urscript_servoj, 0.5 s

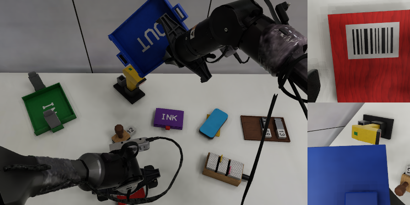R joints 33 107 -105 4 54 72, 429 -26 281, 48 40 -78, -50 -61 -61, 3. L joints -54 106 -49 20 36 -85, 213 86 27, 17 6 -98, 24 -97 -1, 96. Camera -2 20 688, 59 -1 -80, -2 -100 0
servoj([0.5723, 1.8617, -1.8392, 0.0767, 0.9343, 1.2539]) # right
rq_move(248) # right
servoj([-0.9373, 1.8522, -0.8588, 0.3576, 0.6361, -1.4765]) # left
rq_move(11) # left

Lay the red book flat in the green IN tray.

rq_move(255) # right
servoj([-0.9240, 1.8653, -0.8505, 0.3690, 0.5994, -1.5012]) # left
rq_move(20) # left
